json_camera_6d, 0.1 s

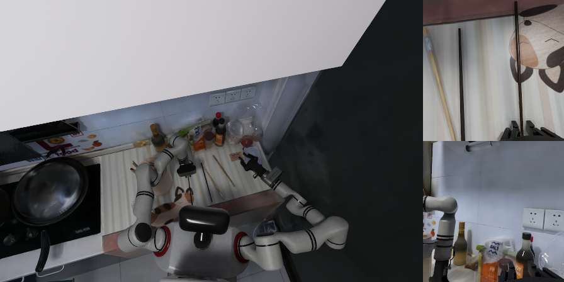R 161 81 1122, -69 -59 41, 71 -64 28, 26. L -141 204 1313, 6 61 79, -98 18 -6, 17. Camera 1251, 2 -51 -86
{"right": {"position": [0.161, 0.081, 1.122], "rotation": [-0.093, -0.486, -0.869, 0.714, -0.641, 0.282], "gripper": 0.026}, "left": {"position": [-0.141, 0.204, 1.313], "rotation": [0.183, 0.773, -0.608, -0.981, 0.184, -0.062], "gripper": 0.017}}

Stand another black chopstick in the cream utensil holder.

{"right": {"position": [0.153, 0.088, 1.130], "rotation": [-0.116, -0.557, -0.822, 0.711, -0.624, 0.323], "gripper": 0.026}, "left": {"position": [-0.141, 0.206, 1.315], "rotation": [0.181, 0.769, -0.613, -0.981, 0.185, -0.058], "gripper": 0.006}}
